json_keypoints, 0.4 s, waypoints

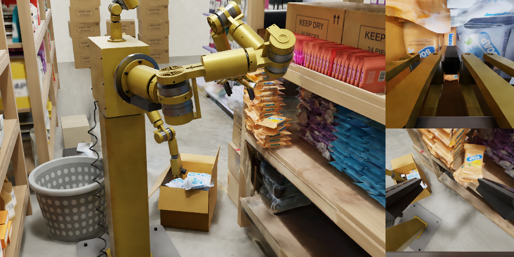R 404 -170 232, 48 30 -82, 54 -84 0, 90. L 356 417 -481, 14 -3 -99, -54 -84 -6, 0. Camera -385 -1592 687, 35 87 -34, 93 -38 0
{"right": {"points": [346.2, -206.7, 330.8, 374.0, -124.1, 231.8, 433.3, -216.7, 232.2]}, "left": {"points": [338.5, 419.8, -362.5, 350.4, 408.2, -481.8, 361.2, 424.9, -480.6]}}

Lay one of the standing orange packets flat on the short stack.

{"right": {"points": [347.0, -208.3, 329.7, 374.7, -125.3, 230.6, 434.1, -219.1, 230.8]}, "left": {"points": [339.0, 417.3, -368.2, 350.5, 406.4, -487.6, 361.4, 423.2, -486.4]}}
